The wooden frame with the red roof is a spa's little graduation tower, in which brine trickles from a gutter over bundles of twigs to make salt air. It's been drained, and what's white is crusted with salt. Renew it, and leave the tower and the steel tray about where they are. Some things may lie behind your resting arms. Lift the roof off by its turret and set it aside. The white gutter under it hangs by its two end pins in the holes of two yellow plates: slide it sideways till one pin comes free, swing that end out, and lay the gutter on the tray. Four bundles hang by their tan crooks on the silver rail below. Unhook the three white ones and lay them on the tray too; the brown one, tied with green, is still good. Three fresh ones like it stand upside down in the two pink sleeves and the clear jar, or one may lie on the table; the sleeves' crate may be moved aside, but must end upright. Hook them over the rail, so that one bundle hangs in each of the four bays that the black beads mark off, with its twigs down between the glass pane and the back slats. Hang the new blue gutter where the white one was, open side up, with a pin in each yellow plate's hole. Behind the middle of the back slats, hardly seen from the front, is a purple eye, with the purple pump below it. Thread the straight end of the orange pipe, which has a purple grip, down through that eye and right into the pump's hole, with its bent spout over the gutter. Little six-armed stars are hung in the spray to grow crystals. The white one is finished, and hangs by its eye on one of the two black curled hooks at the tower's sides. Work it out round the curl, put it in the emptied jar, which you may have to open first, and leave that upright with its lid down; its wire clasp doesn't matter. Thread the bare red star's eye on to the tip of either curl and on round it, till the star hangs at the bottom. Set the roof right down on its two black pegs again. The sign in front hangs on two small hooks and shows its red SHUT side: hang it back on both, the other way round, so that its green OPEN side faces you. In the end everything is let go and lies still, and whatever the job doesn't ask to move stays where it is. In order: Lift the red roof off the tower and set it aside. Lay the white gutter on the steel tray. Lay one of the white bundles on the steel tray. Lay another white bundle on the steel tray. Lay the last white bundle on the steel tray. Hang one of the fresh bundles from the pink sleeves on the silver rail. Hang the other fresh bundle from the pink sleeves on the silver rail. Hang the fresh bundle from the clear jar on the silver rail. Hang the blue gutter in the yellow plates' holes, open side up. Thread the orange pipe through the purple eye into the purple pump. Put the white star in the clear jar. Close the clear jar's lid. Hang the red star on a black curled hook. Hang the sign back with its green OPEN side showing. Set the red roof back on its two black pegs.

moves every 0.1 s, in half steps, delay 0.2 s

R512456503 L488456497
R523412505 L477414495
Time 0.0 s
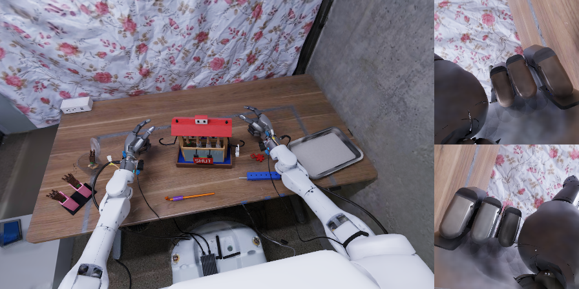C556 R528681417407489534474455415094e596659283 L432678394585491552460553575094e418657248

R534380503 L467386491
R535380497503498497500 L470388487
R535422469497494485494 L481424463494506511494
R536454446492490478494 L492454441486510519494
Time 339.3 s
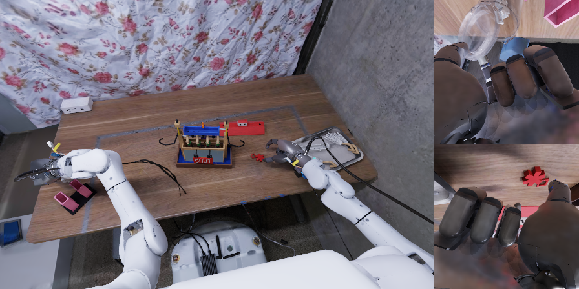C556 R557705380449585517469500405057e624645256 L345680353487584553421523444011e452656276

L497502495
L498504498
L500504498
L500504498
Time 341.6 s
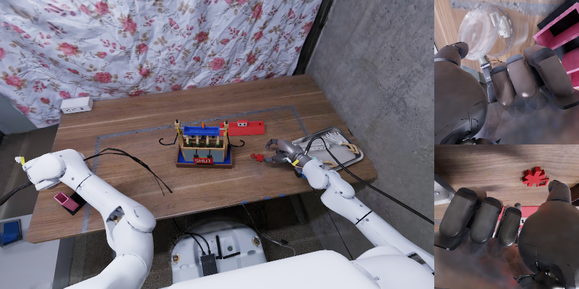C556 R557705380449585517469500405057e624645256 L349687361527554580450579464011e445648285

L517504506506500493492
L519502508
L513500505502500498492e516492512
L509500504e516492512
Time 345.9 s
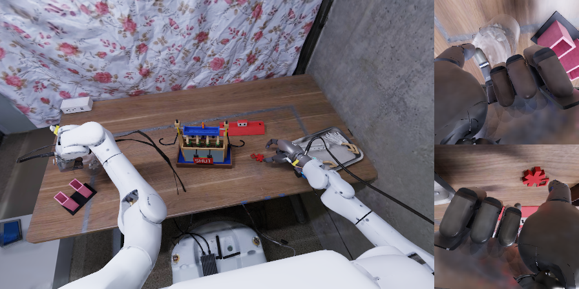C556 R557705380449585517469500405057e624645256 L367685370528582550430553452000e453642292

hold
hold
hold
hold
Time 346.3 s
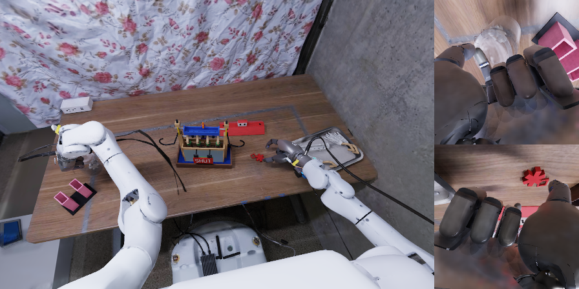C556 R557705380449585517469500405057e624645256 L367685370528582550430553452000e453642292

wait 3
L498506498
L497512495
L495514493
L494514490
L490512488
L490512488
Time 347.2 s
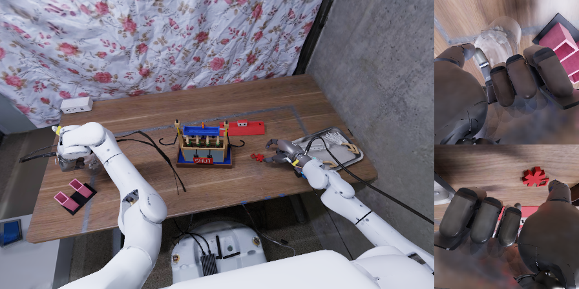C556 R557705380449585517469500405057e624645256 L367687370528582550430554452000e453643292

L488510489
L486506489
L486506489
L488508489
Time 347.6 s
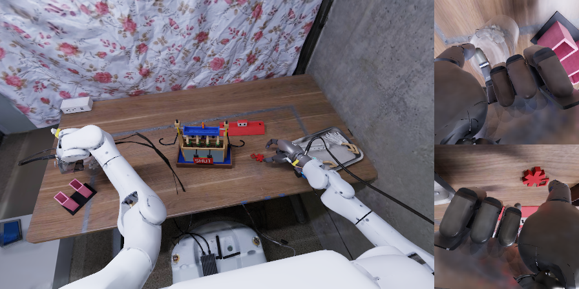C556 R557705380449585517469500405057e624645256 L365688368528582550430553452000e452644291

L488510489
L486508489
L486510489
L486510489
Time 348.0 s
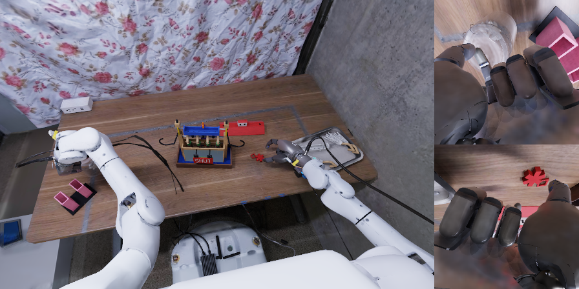C556 R557705380449585517469500405057e624645256 L363689367528582550430554452000e451644290

L488510489
L488512489
L488514489
L490514490
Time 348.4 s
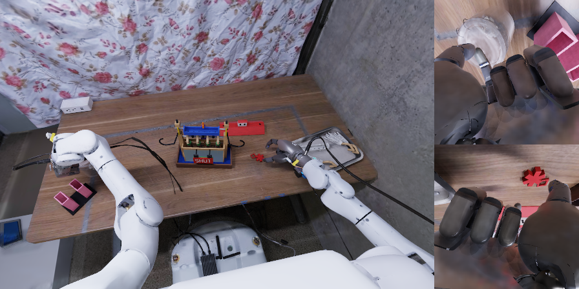C556 R557705380449585517469500405057e624645256 L361691366528582551430554452000e450645290

L490514492
L490514492
L491516492
L493516492
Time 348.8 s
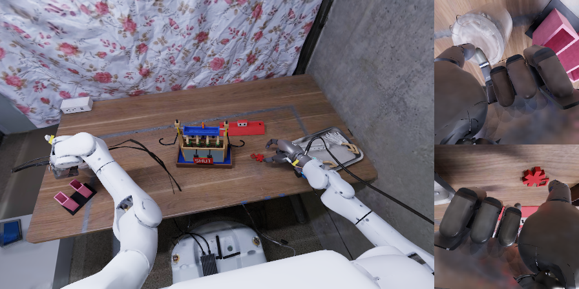C556 R557705380449585517469500405057e624645256 L359693365528582551430554452000e449645289

L497512493
L499510494
L501510494
L501510494
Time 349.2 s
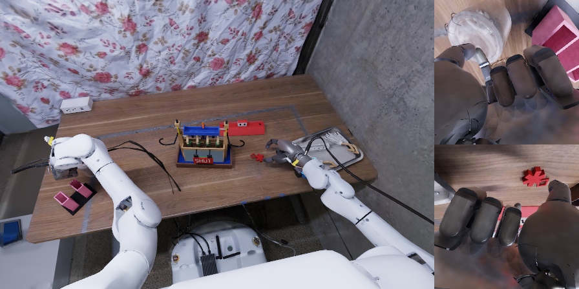C556 R557705380449585517469500405057e624645256 L358693365527582551430553452000e449645289

L501510494
L501510494
L500500500
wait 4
R491514504 L500488500
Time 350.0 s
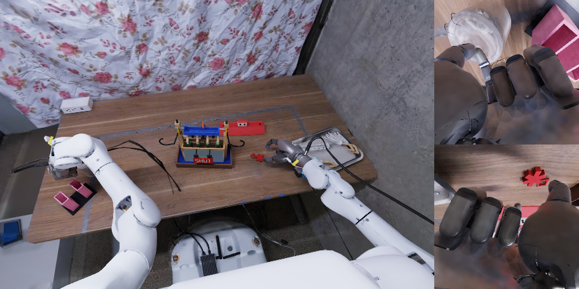C556 R557705380449585517469500405057e623645256 L358693365528582550430553452000e448645289

R482528506 L500476500
R480532508 L498470502
R484522507 L497470505
R489514506 L497472503
R490512506500502500500 L497472503
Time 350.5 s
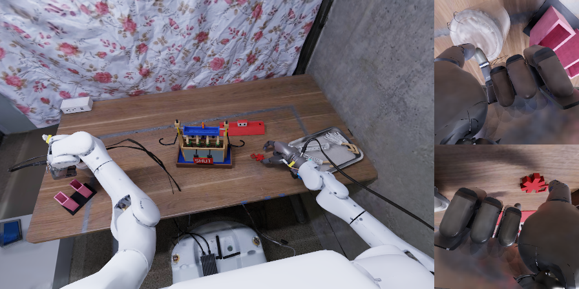C556 R554711381449585516469500405057e622647257 L359690364529582550431553451000e448645290

R491512504 L495474503
R493510505 L495476503
R495510503 L497476503
R495510503 L497476503
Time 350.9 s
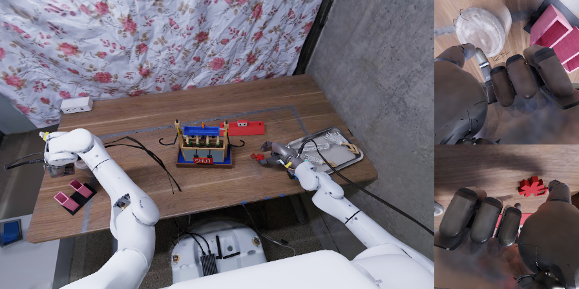C556 R552713382449585517468500405057e620649258 L359687364529582550431553451000e447644290

R495508503 L497480503
R495504503 L495486503
L495490503
L497490503
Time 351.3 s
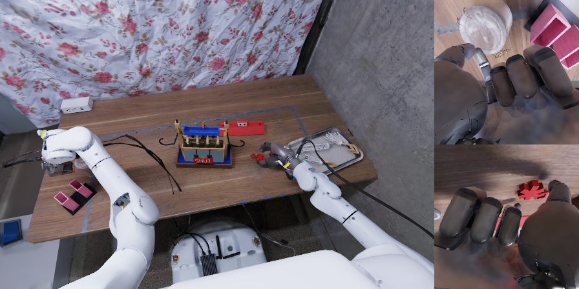C556 R552714382450585517468500405057e619650259 L359685364528582550431553452000e447643291

L498492502
L498494502
L498494502
L498494502
L498494502
L498494502
L498494502
L500496502
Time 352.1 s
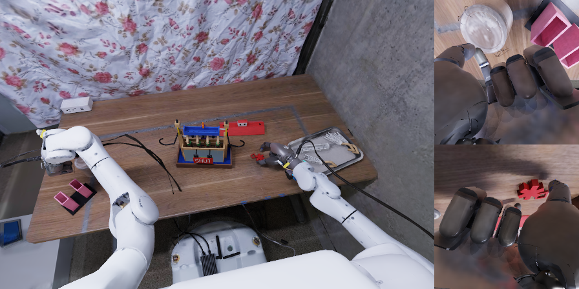C556 R551714382450585517468500405057e619650259 L358684365528582550431553452000e447643291

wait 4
R500502500
R498506500
R496508501
R496508501
R496508501
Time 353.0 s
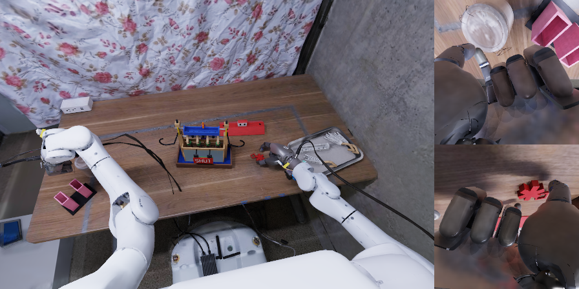C556 R551715382450585517468500405057e619650259 L358684365528582550431553452000e447643291

R498508502
R498504500
hold
hold
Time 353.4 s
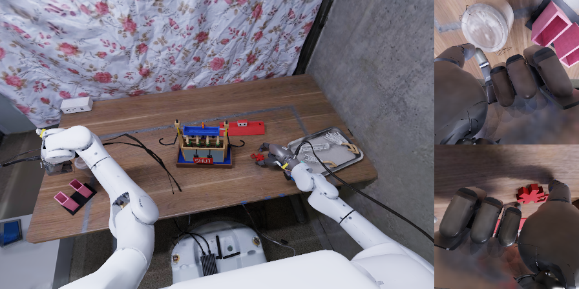C556 R550717382450585517468500405057e618651260 L358684365528582550431553452000e447643291

hold
R500500500500500500460
R500500500500500500460
R502502500500500498467
R502502500500500500468
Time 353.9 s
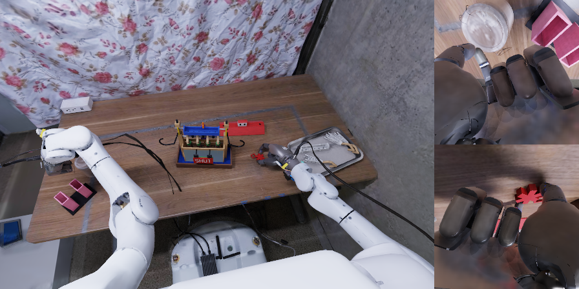C556 R550716382449585517468500405034e618651260 L358684365528582550431553452000e447643291

R500502500500500500468
R502502498500500500468
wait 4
L498500500502500502500e501504496
L496500501502502502500e499506494
L495504503502504502500e496508491
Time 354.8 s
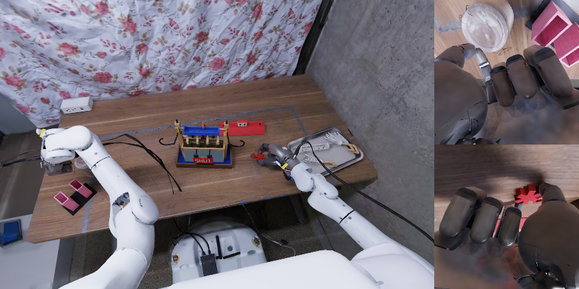C556 R550716383450585517468500405034e618651260 L358683365527582551430553452000e447644291

L491504504503506503500e490512488
L487504505503510505500e487514483
L485502505505512507500e486516481
L484502509505512507500e483518476
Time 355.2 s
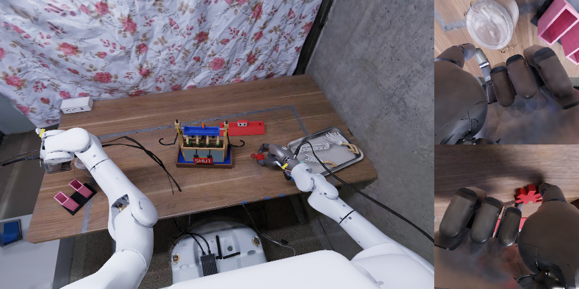C556 R550716383449585517468500405034e618651260 L357683367528581552427553457000e446645289

L483500511507514508500e479520473
L483496515508518510500e478522469
L486494515508520512500e477524464
L490492518507520514500e474524462
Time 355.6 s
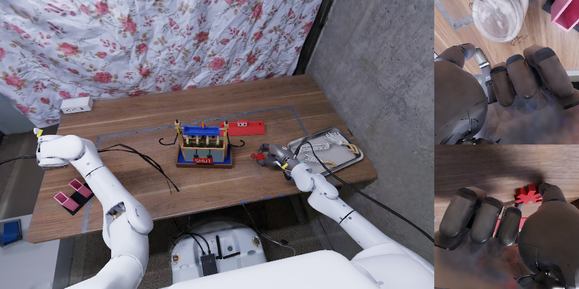C556 R550716383449585517468500405034e618651260 L354682371530579554420551470000e442649284

L497490522509522514500e472524457
L505486526511526515500e473524455
L513484525513526515500e472522451
L523480527514528513500e470522449
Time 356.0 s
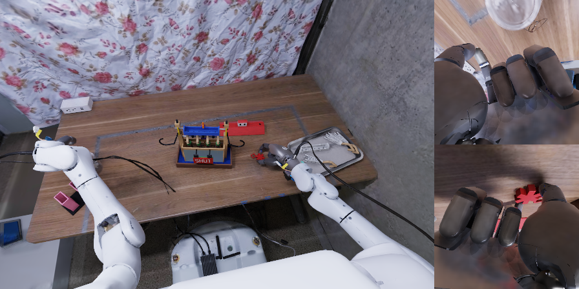C556 R550716383449585517468500405034e618651260 L354678378532577556412546488000e436653276

L535480528514530513500e471518447
L545476526515532514500e471518445
L558476523518532512500e470516440
L570476519518532510500e470512440
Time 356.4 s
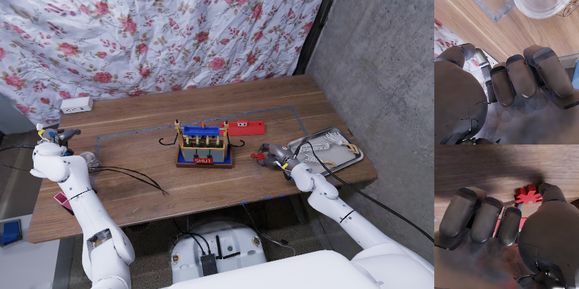C556 R550716383449585517468500405034e618651260 L362671386538572558408538514000e430656267

L581478515517534508500e470510440
L592478510518534504500e470506440
L600478501518534502500e470504438
L608480493519532498500e470500438
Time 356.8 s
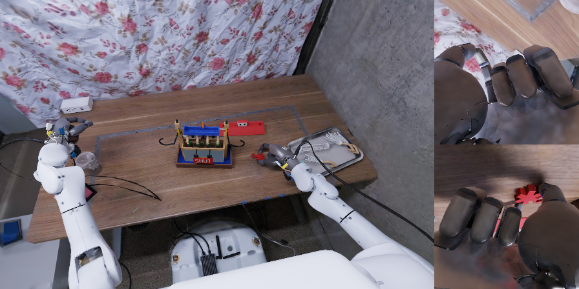C556 R550716383449585517468500405034e618651260 L379663391550564559414530541000e424658255

L612480485518532494500e472498441
L613482477516532491500e473494443
L611480471517530489500e473492445
L606482464516526485500e475490445
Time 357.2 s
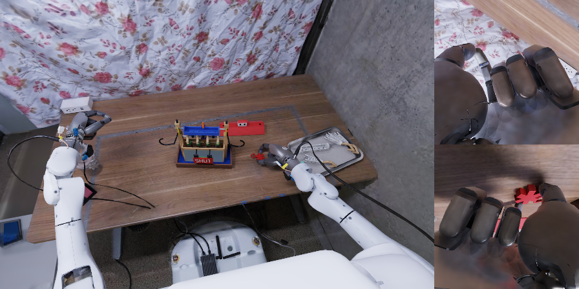C556 R550716383449585517468500405034e618651260 L402655389567551554428526564000e419658244

L599484458512524482500e476488448
L594484455511522480500e476484452
L583482455509520477500e477482454
L574486452505518477500e478482458
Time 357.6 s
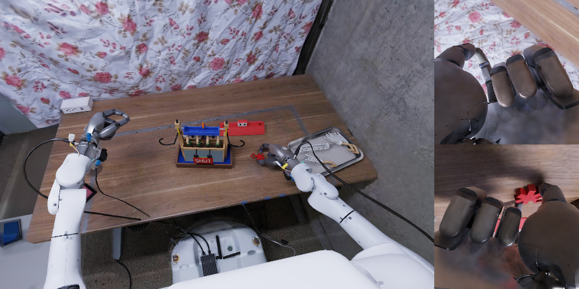C556 R550716383449585517468500405034e618651260 L422648382582534547444526579000e414655235

L563486454505514475500e482482461
L552486456504512474500e483482464
L544492458501510476500e484482468
L534492464499508477500e484482470
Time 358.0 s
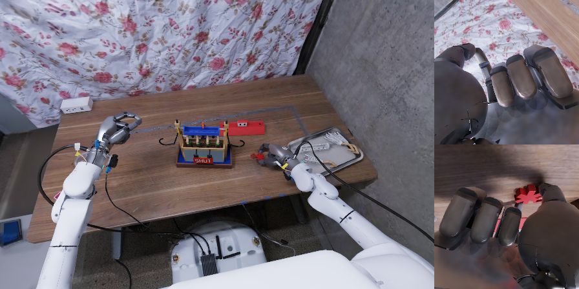C556 R550716383449585517468500405034e618651260 L435642374591515539459531586000e410652227

L527494469499506477500e485482474
L520496472498504479500e489484477
L516500475498504481500e490486479
L511502480497502485500e491488484
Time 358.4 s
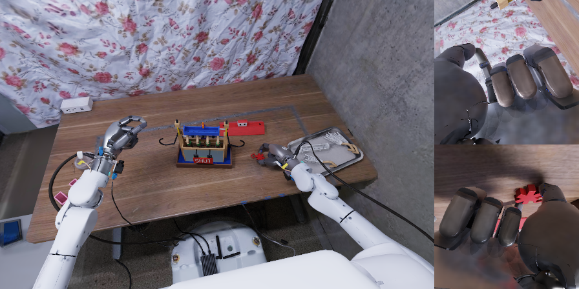C556 R550716383449585517468500405034e618651260 L440638368594498535468536587000e407649222

L505504485496500489500e493490486
L504504489498500491500e496494491
L504504493e497496495
L503506497e498498498
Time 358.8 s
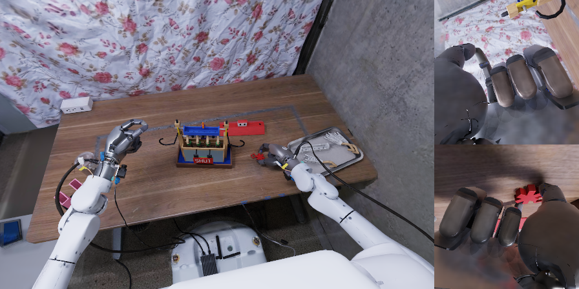C556 R550716383449585517468500405034e618651260 L442637365593490535472540587000e405647220

L500504498
hold
hold
hold
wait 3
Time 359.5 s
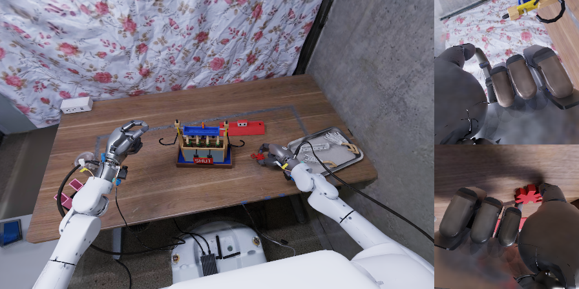C556 R550716382449585517468500405034e618650260 L442638364593490535472540587000e405647219

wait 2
R500470500 L517504496496504489514
R500440500 L537508490494508478507
R497416505 L550514486493508476505
R494412509504500499490 L550516486493508476500
R496440507 L533510491495506485500
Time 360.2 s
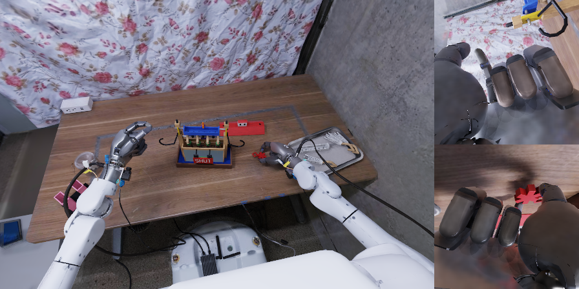C556 R551709382450585516468499405034e620649259 L447639363593480532480546587007e407648219

R499444516506498491490 L530508492497506487500
R507438524508498483490 L532506493496506483500
R501428531510498484490 L535508491496506483500
R498424530510496484490e503490531 L535508491496504483508
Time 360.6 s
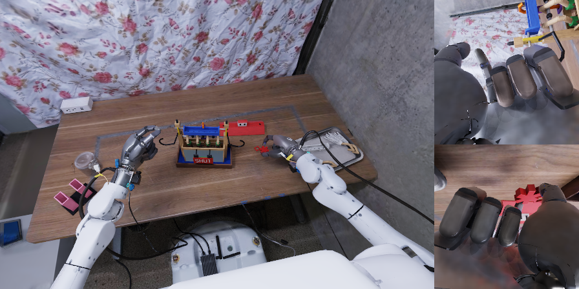C556 R553699385457588518467504406034e623646261 L453641361591470529489551586007e411651218

R498422530511496480490e503488535 L537508490496506483508
R494426527512498482490 L535508491495506485500
R489422522512498482490 L535508491496506483505
R483422513511496480490 L539508490496506481505
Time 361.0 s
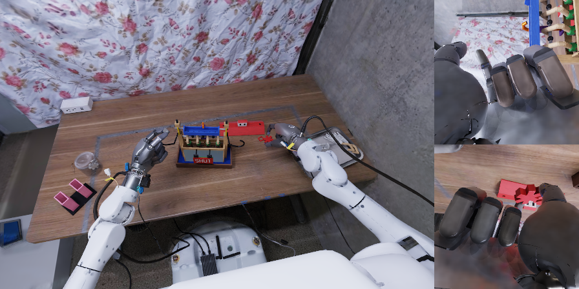C556 R555686390469592524469514406034e624642268 L460642359588461527498554584014e414654217

R481428512510496482490 L535510489498506483500
R473428502511496480490 L535508489496506483505
R467426493511496478490 L537510490494506480505
R463436492510496484490 L535508491495506485500
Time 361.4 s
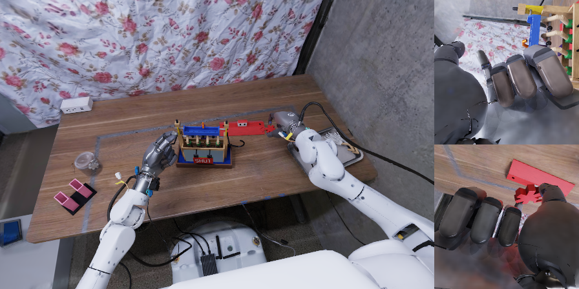C556 R555674392484594529472524407034e626637276 L466643358583451525508556583020e418657217

R457444482508496483490 L535508491496506483505
R451444473509496479490 L537508490496506481505
R448450475508494483490 L535508491497504485500
R444460467507494485490 L537510492496506483506
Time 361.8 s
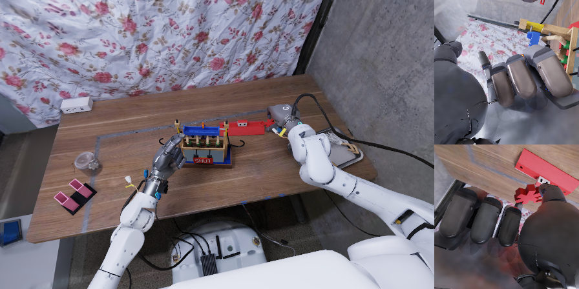C556 R550662390499594535476534409034e624633286 L473645356578441523519557580026e423659216

R441460459508496483490e458526542 L541510488495508476505
R449478469502494492490e468522526 L530510492495504485500
R449486469502494492490 L513506497
R449476460507498485490
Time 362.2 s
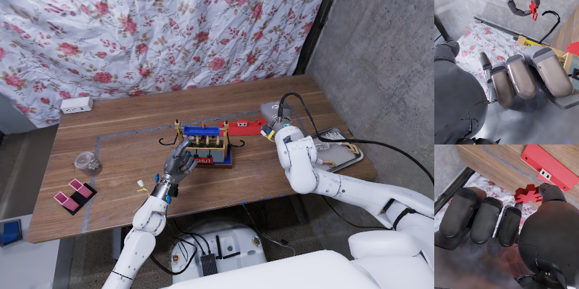C556 R541655383508592539482540410034e617638292 L480646354571433523528556578031e427661216

R431480448505496485490
R439492442501500488490e296686344
R455504441498504489490e325626362
R459510444496504491490e377562406
